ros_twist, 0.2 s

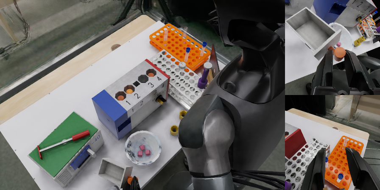R 259 -250 243, 79 49 -38, 52 -86 -2, 29. L 67 259 109, 68 -61 -40, -35 -75 55, 16. Camera -75 345 773, 41 -36 -84, -66 -75 0

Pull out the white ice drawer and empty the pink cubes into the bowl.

right_twist: {linear: {x: 0.000, y: 0.000, z: 0.000}, angular: {x: 0.00, y: 0.00, z: 0.00}}
right_gripper: {position: 0.030}
left_twist: {linear: {x: 0.011, y: 0.036, z: -0.062}, angular: {x: 0.66, y: -0.17, z: -0.24}}
left_gripper: {position: 0.000}
